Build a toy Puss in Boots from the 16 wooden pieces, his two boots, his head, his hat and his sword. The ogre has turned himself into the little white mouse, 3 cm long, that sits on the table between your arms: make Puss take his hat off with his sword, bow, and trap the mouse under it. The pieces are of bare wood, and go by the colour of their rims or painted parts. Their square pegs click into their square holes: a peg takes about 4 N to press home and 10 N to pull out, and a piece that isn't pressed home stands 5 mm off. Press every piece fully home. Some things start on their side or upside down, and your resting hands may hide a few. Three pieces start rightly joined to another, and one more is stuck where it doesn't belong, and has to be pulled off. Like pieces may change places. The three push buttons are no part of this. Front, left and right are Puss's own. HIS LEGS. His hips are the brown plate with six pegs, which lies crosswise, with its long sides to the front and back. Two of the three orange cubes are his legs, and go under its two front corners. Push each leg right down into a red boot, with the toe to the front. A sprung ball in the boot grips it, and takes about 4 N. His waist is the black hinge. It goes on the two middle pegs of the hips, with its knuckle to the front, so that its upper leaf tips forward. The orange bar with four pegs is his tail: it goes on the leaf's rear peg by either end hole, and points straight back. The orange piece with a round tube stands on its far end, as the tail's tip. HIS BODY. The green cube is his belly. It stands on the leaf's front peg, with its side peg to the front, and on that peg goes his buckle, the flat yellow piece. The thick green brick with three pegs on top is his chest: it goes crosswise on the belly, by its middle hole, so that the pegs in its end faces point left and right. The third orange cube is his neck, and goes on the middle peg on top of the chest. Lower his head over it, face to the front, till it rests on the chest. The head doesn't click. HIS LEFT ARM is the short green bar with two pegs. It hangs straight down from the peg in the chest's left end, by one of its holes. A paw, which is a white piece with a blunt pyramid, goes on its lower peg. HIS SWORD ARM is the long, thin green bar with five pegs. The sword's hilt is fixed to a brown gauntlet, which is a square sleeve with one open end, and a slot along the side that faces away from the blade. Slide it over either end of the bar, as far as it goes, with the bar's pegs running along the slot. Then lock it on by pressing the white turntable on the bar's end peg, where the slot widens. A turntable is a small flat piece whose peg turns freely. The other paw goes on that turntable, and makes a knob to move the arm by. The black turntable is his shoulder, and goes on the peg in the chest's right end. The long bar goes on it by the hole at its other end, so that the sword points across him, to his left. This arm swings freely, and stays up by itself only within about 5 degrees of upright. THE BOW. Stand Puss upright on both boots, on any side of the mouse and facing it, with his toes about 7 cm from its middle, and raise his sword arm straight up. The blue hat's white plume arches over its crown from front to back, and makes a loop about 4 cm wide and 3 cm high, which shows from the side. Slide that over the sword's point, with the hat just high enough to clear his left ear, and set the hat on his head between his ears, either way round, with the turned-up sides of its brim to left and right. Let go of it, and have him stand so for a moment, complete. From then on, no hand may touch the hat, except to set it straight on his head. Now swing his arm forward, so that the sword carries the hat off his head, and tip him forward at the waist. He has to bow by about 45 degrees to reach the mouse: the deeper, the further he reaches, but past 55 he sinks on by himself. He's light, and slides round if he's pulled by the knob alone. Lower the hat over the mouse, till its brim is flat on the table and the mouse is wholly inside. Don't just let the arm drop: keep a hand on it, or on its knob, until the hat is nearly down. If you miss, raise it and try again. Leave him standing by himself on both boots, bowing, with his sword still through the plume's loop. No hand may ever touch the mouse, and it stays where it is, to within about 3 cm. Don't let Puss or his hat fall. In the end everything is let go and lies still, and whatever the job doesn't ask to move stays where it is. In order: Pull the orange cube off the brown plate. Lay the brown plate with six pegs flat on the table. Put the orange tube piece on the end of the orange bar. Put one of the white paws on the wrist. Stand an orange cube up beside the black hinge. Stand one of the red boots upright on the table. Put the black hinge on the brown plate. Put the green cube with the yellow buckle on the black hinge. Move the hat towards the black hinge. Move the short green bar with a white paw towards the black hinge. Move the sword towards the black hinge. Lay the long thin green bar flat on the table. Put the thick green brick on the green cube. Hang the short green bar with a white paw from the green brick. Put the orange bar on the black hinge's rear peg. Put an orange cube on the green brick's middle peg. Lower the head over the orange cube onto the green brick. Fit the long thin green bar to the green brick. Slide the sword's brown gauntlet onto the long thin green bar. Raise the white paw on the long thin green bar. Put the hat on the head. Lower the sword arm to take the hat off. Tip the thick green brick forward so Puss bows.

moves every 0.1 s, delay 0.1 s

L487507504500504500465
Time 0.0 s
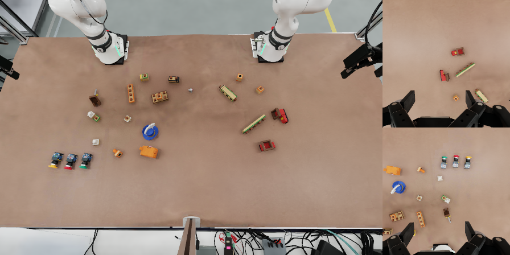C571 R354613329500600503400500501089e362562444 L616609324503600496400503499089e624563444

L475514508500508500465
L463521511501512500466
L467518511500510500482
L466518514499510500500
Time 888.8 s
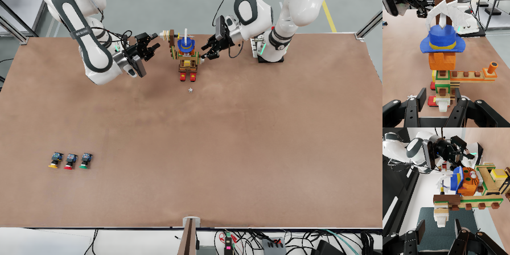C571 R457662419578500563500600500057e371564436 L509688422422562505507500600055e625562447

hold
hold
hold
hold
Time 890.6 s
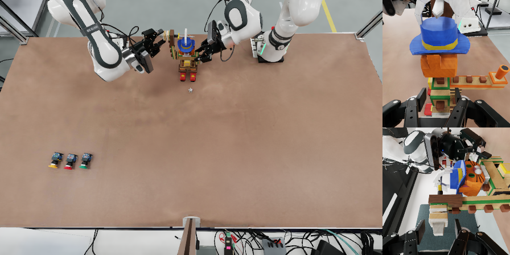C571 R464662427575500566500600501057e373564437 L501695423422562505507500600055e610564448

R504498504499504500500 L498502500
R503498503499504500500
R503498503499504500500
R503498503499504500500
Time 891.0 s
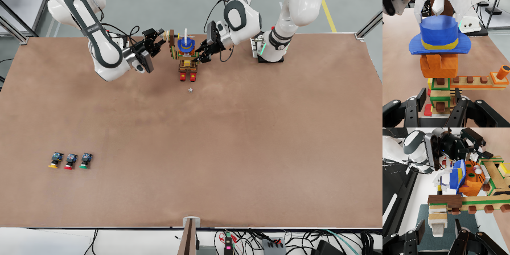C571 R465663427576500565500600501057e373564438 L500695422422562505507500600055e609564448

R502498503
R500497503
R499496501
R498497500
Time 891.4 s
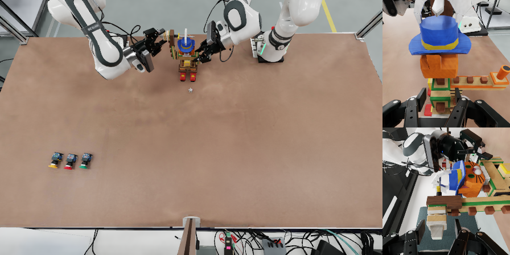C571 R465662428577500563499600500057e373564439 L500695422422562505507500600055e609564448

R499498499
hold
R500501498
R500501498
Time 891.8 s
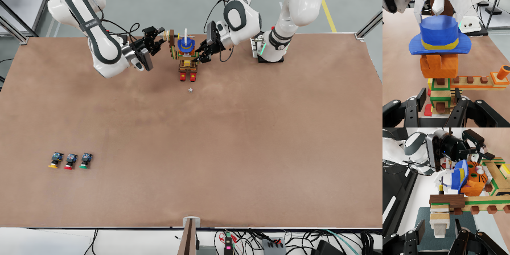C571 R465662428578501563500600499057e372563441 L500695422422562505507500600055e609564448

R500501498
hold
hold
hold
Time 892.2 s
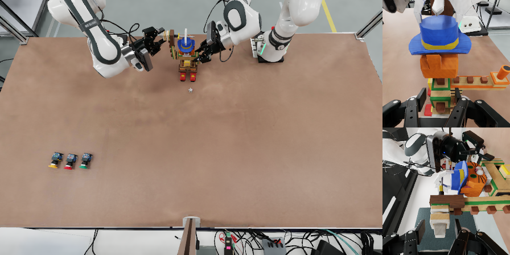C571 R465662428578501563500600499057e372563441 L500695422422562505507500600055e609564448

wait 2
L500499501
R500501499501499500460 L500499501500500500460
R500501499501499500460 L500499501500500500460
R500501499501499500460 L500499501500500500460
R500501499501499499462 L500499501500500500464
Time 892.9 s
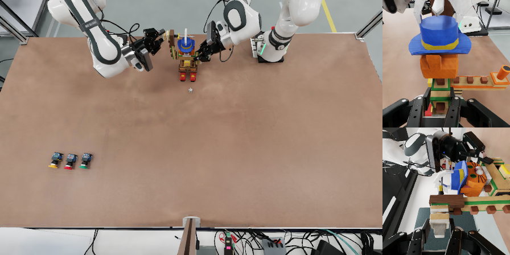C571 R465662428578501563499600499031e372563441 L500695422422562505507500600032e609564448

R500500499501499499469 L500499501500500500469
R501500499500499499469 L500499501500500500469
R501500499500499500469 L500499501500500500469
L500499501
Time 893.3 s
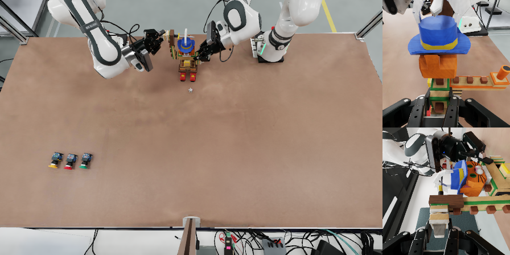C571 R465662428578500563500600501031e372563440 L500695422422562505507500600032e609564448

L500499501
L500499500
L500499500
L500499500
L500499500
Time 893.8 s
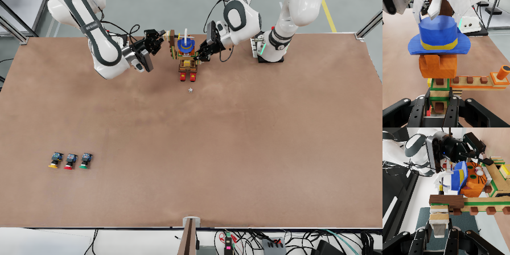C571 R465662427578500563500600500031e372564440 L500695423422562505507500600032e609564448

L500499500
L500499500
L500499500
L500499500
L500499500
L500499500
L500499500
L500499500
R499501496498500500490 L500499500
R499501492496500500490
R499502486492501500490
R499502480489501500490
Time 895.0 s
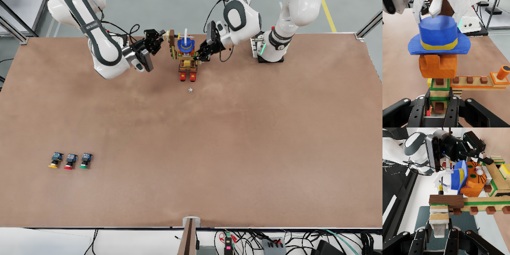C571 R465662427577501564500600499031e372564440 L500695423422562505507500600032e609564448

R498504476486502501490
R497505474484502501490
R497507474483502501490
R497508475482502501490
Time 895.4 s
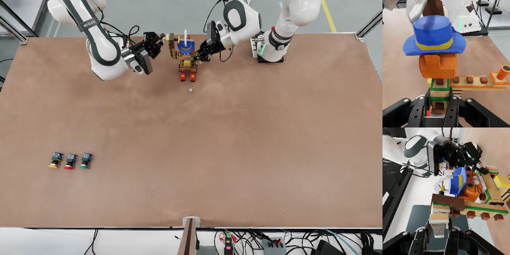C571 R465663420577508564499599487031e372564440 L500695423422562505507500600032e609564448

R497509477482502501490
R497509479482501502490
R496510480483501502490
R496511481483501501490
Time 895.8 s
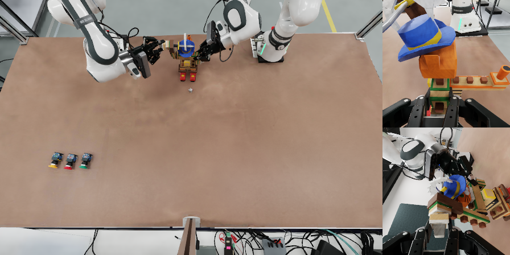C571 R464666413577519561498596473031e371563440 L500695423422562505507500600032e609564448

R496512482483501501490
R496512483483501501490
R497513483482499501490 L500499500501499501490
R498514482482498501490 L500499501501497501490
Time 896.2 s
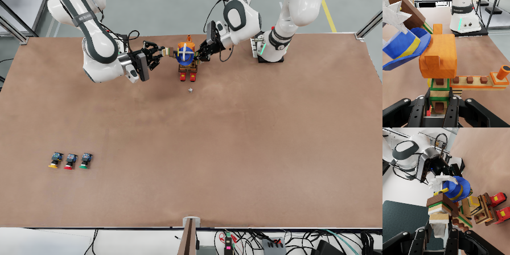C571 R464670407577529557497591458031e371563440 L500695423422562505507500600032e609564448

R500516480481496500490 L500499501501496501490
R503517479480495500490 L500500501501495500490
R505521477479495500490 L501500501502495500490
R506525474479494500490 L501500500503495500490
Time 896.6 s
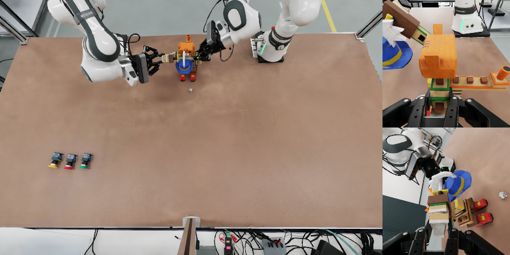C571 R463675400574541553497581442031e372564440 L500695423421562503503498600032e609564448

R507528475478494499490 L501500500504495500490
R507530475478494499490 L501500500505494500490
R508533476478494499490 L501501500506493500490
R509535478477493499490 L501501500506493500490
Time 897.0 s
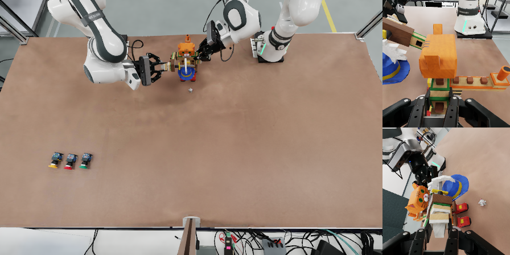C571 R465684393572552547501566425031e375565436 L500695423421561502498495600032e609564448

R510536482477493498490 L501501500507492500490
R511536485476493498490 L501502500507492500490
R511534489479495497490 L502502500507493500490
R511530493482496496490 L502502500506494500490
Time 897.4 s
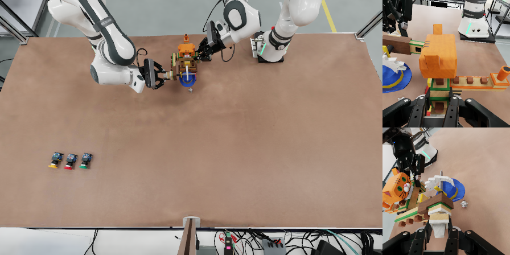C571 R467695388568562539508547412031e379567432 L500695423421561500492489599032e609564448

R509525496485497496490 L502502500506494500490
R506517497490499497490 L502502500505495500490
R505513500494500498490 L502502500504497500490
R504510501497501498490 L502502500504498500490
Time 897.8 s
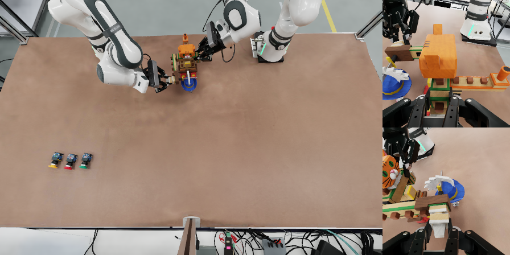C571 R468703388568565534512536408031e382568429 L500695423421561500489486598032e609564448

R504508501498501498490 L502502500504498500490
R504509502498501498490 L502502499503498500490
R504509502 L502502499503499500490
R504509503 L502502499
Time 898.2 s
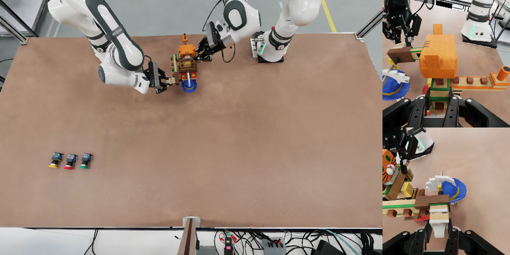C571 R468705388568565534512535407031e383569428 L500695423421561500487483598032e609564448

R503510503 L503502498502500500490
R503507503 L503502498
R503504502 L503502498
R503501501 L503502498
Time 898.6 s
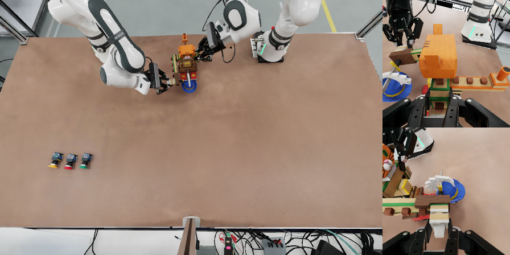C571 R468708389568565534512536407031e384570427 L500695423421561501487481597032e609564448

R503499500 L503502499
R502499500 L502502499
L502502499
L502502499
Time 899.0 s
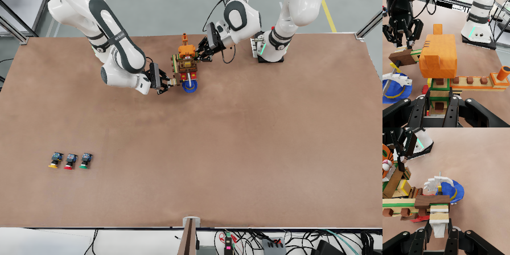C571 R469708388569565533512534407031e385570426 L500695422420560501487481597032e609564448

L502502499
L502502499
L502502499
L502502499
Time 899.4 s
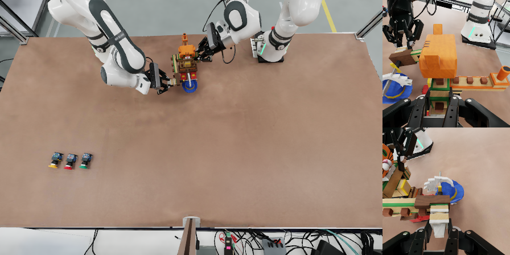C571 R469708388569564532512534407031e385570426 L500695422420560501487481597032e609564448

L502502499
L502502499
L502502499
R501502500 L502502498503499500490
R502506499500498500490 L502502498506498501490
R503506499 L502502498506498501490
R503508500 L502502497507498501490
R504511500501497500490 L502502497508497500490
